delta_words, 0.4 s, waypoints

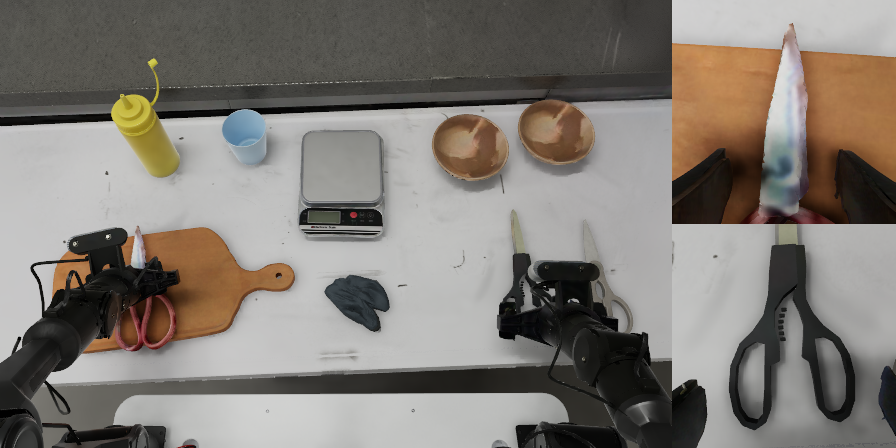R 296 815 199, 0 90 43, 100 0 0, 99. L -329 830 262, -10 87 49, 98 1 19, 59. Camera 863, -1 92 39, 100 1 0

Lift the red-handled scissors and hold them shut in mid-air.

R right 1 up 39 near 8 tipaway 0 open 1 L down 2 tipright 1 open 2
